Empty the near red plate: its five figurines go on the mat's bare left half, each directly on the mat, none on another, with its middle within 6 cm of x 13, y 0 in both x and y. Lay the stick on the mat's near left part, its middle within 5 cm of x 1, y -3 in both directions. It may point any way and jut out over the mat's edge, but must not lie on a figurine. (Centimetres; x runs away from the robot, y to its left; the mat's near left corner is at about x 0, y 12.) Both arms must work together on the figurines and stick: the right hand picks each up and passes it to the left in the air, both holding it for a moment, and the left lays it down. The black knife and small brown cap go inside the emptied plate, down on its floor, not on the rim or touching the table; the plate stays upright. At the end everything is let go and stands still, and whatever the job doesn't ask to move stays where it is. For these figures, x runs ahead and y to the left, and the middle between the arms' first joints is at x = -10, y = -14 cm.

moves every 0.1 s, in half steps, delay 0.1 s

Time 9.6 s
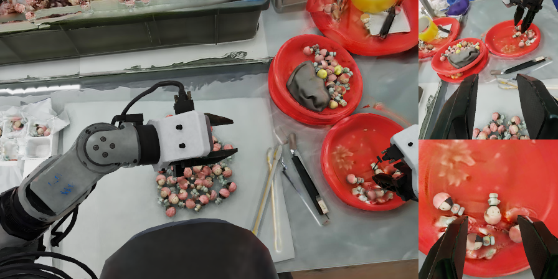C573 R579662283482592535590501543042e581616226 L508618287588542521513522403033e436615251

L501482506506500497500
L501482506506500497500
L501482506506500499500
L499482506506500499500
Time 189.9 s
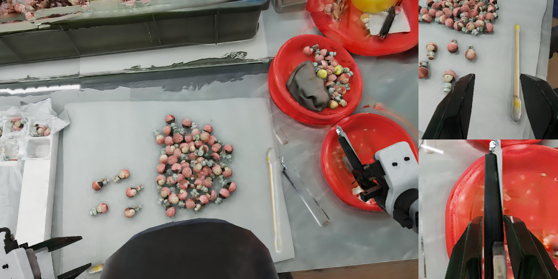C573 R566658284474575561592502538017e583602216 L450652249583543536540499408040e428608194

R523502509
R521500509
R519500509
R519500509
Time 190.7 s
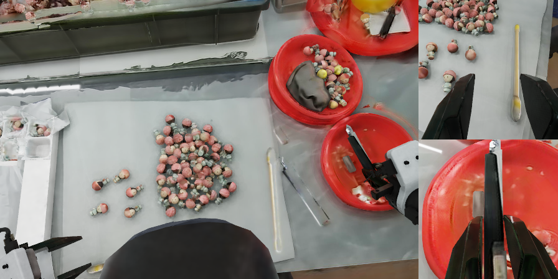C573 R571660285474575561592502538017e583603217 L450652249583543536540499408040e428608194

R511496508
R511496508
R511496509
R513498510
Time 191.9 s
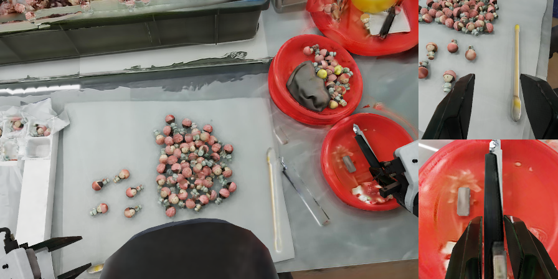C573 R575662286474575561592502538017e583604218 L450652249583543536540499408040e428608194

R505494507
R505494507
R505494507
R505494507
R505494507
R503494504
R503494504
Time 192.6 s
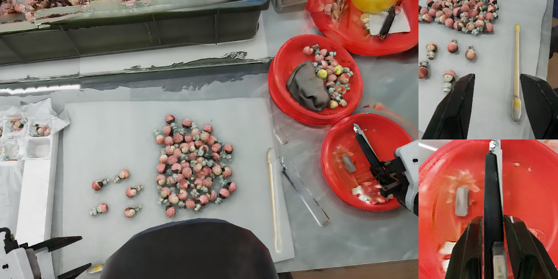C573 R575662286474575561592501538017e583604218 L450652249583543536540499408040e428608194

R501496504
R502496502
hold
hold
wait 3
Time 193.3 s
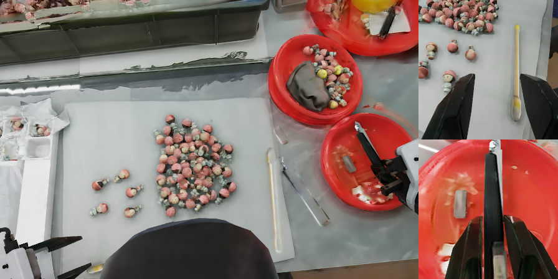C573 R576661287474574562592500538017e583604218 L450652249583543536540499408040e428608194

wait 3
R500506502
R500510502
R500516500
R500516500
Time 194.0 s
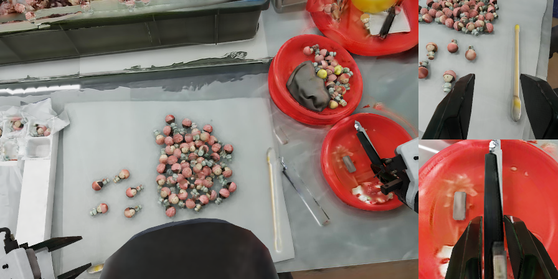C573 R576661287474574562592501538017e583604219 L450652249583543536540499408040e428608194

R498516500
R498516500
R498514500
R500512500
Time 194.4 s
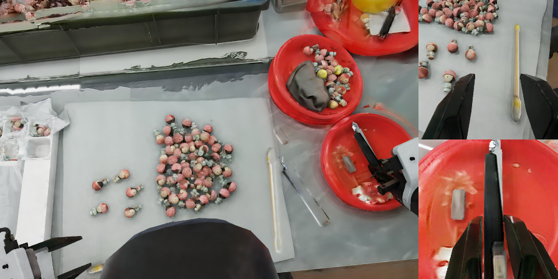C573 R575664287474574562592500538017e583605219 L450652249583543536540499408040e428608194

R500512500
R500512500
R498512500
R498512498
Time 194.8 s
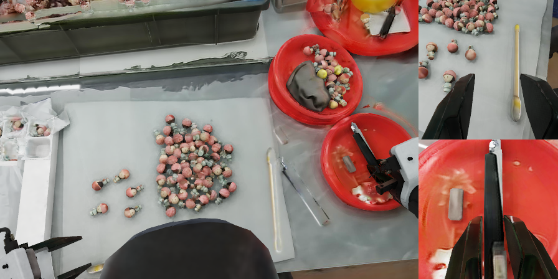C573 R575665288474574562592500538017e583606220 L450652249583543536540499408040e428608194

R498512498
R498512500
R498510500
R498510498
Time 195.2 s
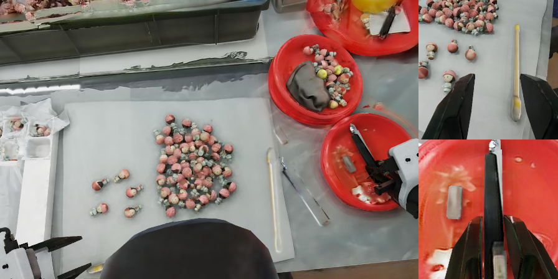C573 R575667288474574562592500538017e583607220 L450652249583543536540499408040e428608194

R498510498
R498508500
R498506500
R498504500
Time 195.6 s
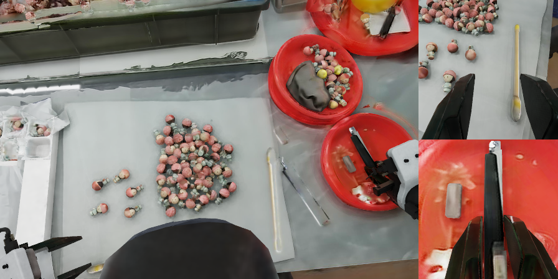C573 R575668287474574562592500538017e583608220 L450652249583543536540499408040e428608194

hold
hold
hold
hold
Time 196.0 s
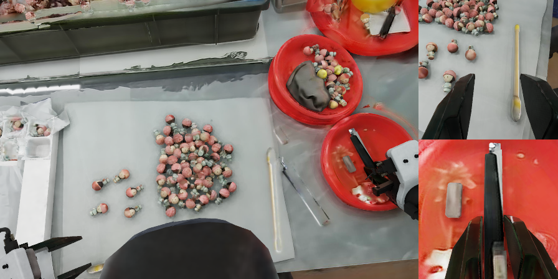C573 R575668287474574562592501538017e583608220 L450652249583543536540499408040e428608194

hold
R500500500500500500515
R500500500498500500515
R500500500500500500513
hold
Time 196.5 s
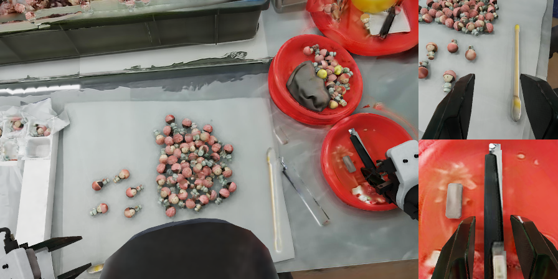C573 R575668288474574562592501538030e583608220 L450652249583543536540499408040e428608194

hold
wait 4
R500490498
R500480500
R503454508504500503500
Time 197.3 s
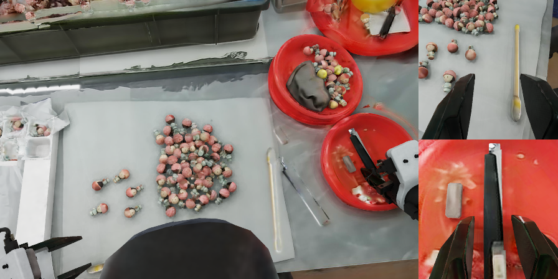C573 R575668287474574562592500538031e583608220 L450652249583543536540499408040e428608194

R504436519507500505500
R510428532513500508500
R512428544519500509500
R515446538519500509500
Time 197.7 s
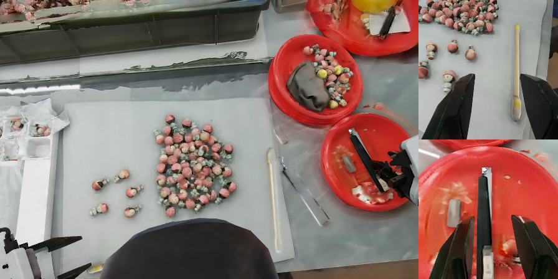C573 R577658290473571565592500539031e584604220 L450652249583543536540499408040e428608194

R514460532515502506500
R508476519509500505500
R503486510506500503500
R501492506
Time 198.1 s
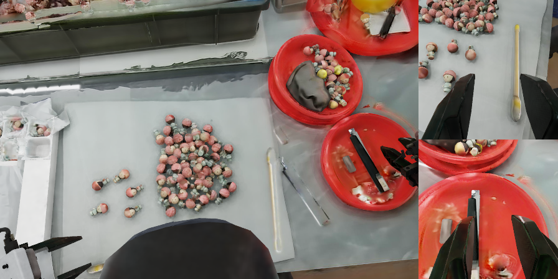C573 R579653294471566569593501538031e584604220 L450652249583543536540499408040e428608194

R499492506
R499494504
R499496504
R499496504
R500496502
R500496502
R500496502
R500496502
R500496502
R500496502
R500496502
R500496502
hold
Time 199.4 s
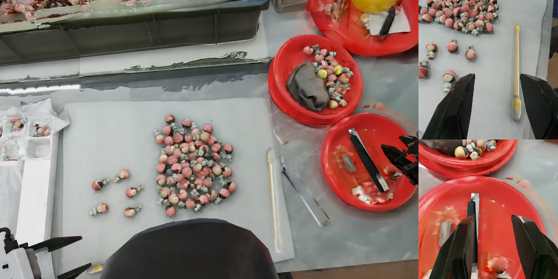C573 R579652295471565570592500538031e584604221 L450652248583543536540499408040e428608194

hold
hold
hold
hold
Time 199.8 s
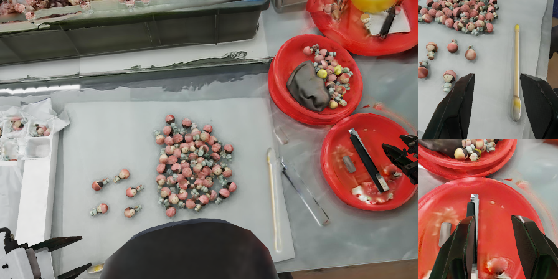C573 R579652295471565571592500538031e584604221 L450652248583543536540499408040e428608194

hold
hold
hold
hold
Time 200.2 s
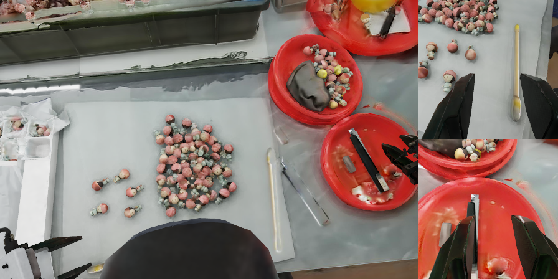C573 R579652295471565571592500538031e584604221 L450652248583543536540499408040e428608194

hold
hold
hold
hold
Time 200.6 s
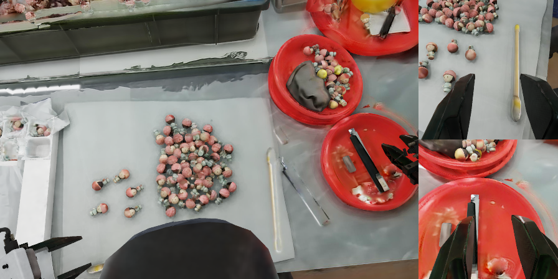C573 R579652295471564571592500538031e584604221 L450652248583543536540499408040e428608194

done
